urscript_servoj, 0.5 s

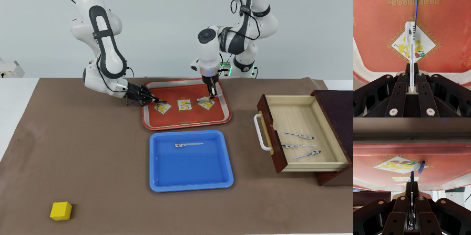R joints 13 -4 6 -153 83 125 37, 336 -107 46, -10 83 -55, -99 -11 1, 4. L joints 12 -23 -58 -146 -12 126 53, 324 171 60, 0 21 -98, -100 -10 -2, 9. Camera 1049 -38 875, -59 3 -81, 2 100 2
servoj([0.2330, -0.0647, 0.1050, -2.6779, 1.4475, 2.1771, 0.6427]) # right
rq_move(242) # right
servoj([0.2111, -0.3937, -1.0063, -2.5445, -0.2078, 2.2031, 0.9304]) # left
rq_move(229) # left

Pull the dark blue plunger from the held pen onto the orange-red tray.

servoj([0.2345, -0.0422, 0.1068, -2.6603, 1.4612, 2.1932, 0.6253]) # right
rq_move(255) # right
servoj([0.2604, -0.3184, -1.0548, -2.5011, -0.1590, 2.2020, 0.8895]) # left
rq_move(254) # left
